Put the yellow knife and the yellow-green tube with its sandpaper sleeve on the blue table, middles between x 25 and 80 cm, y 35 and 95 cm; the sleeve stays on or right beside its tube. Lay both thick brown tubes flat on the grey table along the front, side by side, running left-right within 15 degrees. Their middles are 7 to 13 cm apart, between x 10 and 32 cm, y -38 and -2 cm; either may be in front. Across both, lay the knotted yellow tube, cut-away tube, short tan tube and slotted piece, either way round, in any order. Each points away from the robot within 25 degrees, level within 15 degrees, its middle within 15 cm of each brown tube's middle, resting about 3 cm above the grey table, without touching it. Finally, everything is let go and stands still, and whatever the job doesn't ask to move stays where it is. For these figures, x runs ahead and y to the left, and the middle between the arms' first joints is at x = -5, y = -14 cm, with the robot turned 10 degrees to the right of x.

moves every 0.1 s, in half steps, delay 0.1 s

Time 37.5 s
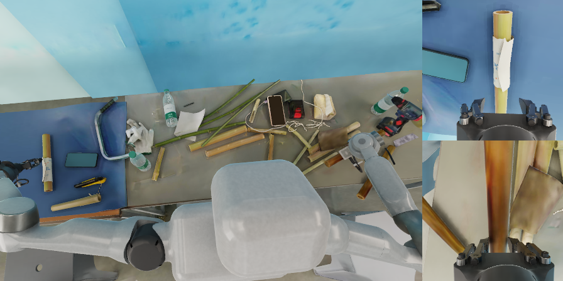C571 R668770342546584528447501585035e650681233 L290772318486586549404499473064e372667243

R342468661518432490490e508488584
R288462668520418491490e506486602
R231462656518404490490e500482615
R184468621515396492490e490480628
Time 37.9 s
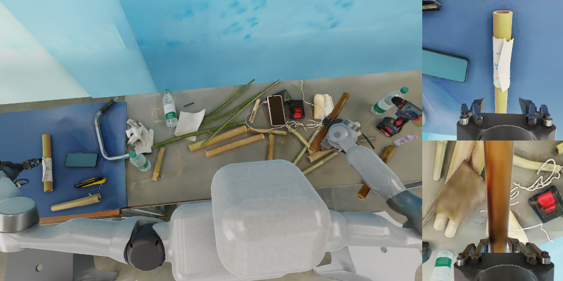C571 R628762376526575561409497542035e651679249 L290772318486586549404499473064e372667243

R294486555507436495490e490490581
R277492519505432495490e484486585
R200490494507404493490e472478611
R269484487505430497490e476482585
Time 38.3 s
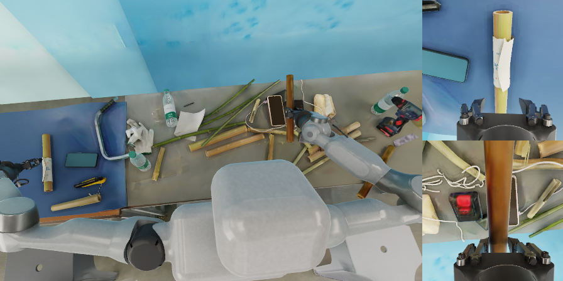C571 R583759384495572569400500494035e649677265 L290772318486586549404499473064e372667243

R282496443503428494490e470484585
R234510385501402490490e455478605
R302508401499430494490e462484579
R336516378497432492490e457484577
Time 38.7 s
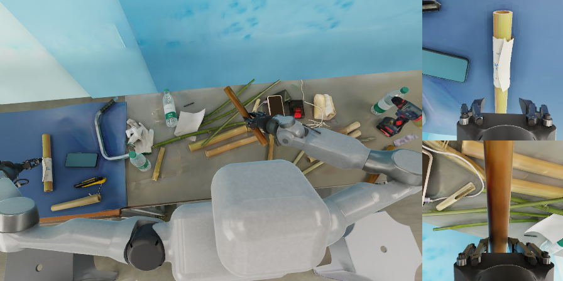C571 R533759370460572557420504440035e642673285 L290772318486586549404499473064e372667243

R322528319496410485490e440478592
R320536262492398483490e422474606
R378540266493406481490e420476594
R429540288493418481490e424478580
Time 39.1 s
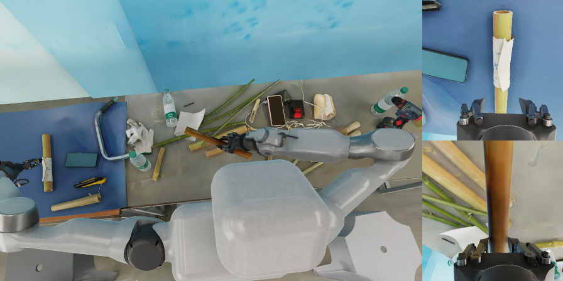C571 R501764332443578524470507405035e631669301 L290772318486586549404499473064e372667243

R467534318494430483490e430482565
R493528353494444485490e440484550
R505520394496460487490e454490536
R505512440499476492490e471494522
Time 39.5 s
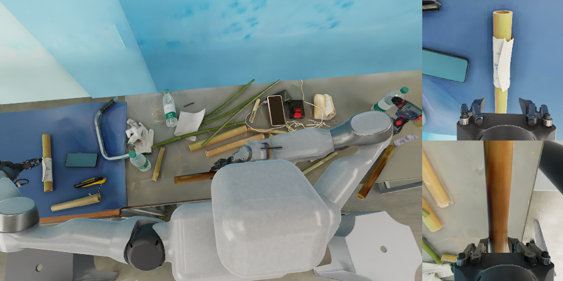C571 R496771296449586493519503402035e618665313 L290772318486586549404499473064e372667243

R502504474501490496490e486498510
R501502492
R499500496
R499500496
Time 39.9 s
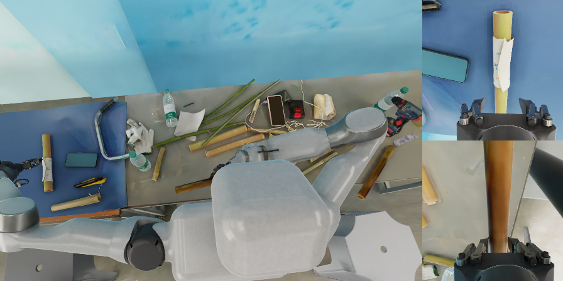C571 R496772293451587491523503403035e615665315 L290772318486586549404499473064e372667243

R499502496
R501502496
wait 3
R500522500
R500544500
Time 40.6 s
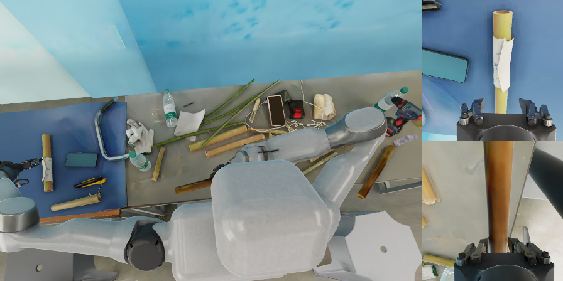C571 R496773292451587491523503403035e614666316 L290772318486586549404499473064e372667243

R502562498
R502568498e464512525
R503564496e462508525
R506562499498498498490
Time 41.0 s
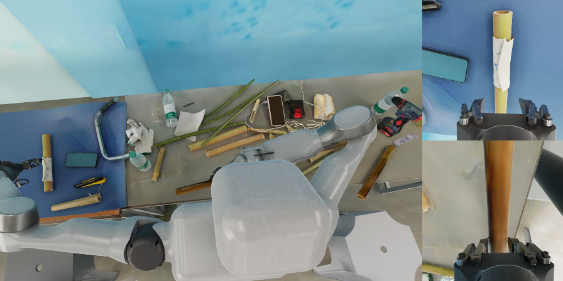C571 R496784292450586491523503403035e611670319 L290772318486586549404499473064e372667243

R502552498
R504548499
R500538498
R500532500
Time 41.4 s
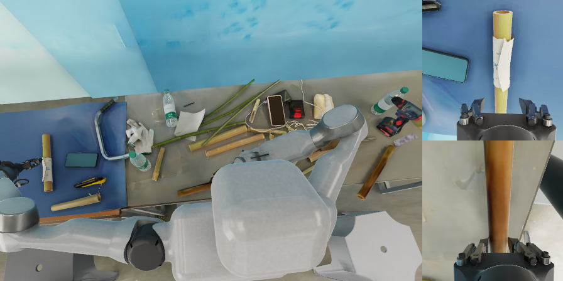C571 R496794292451586490524502403035e607674321 L290772318486586549404499473064e372667243

R500524500
R502520502
R500510502500500500522
R500504502500500500522
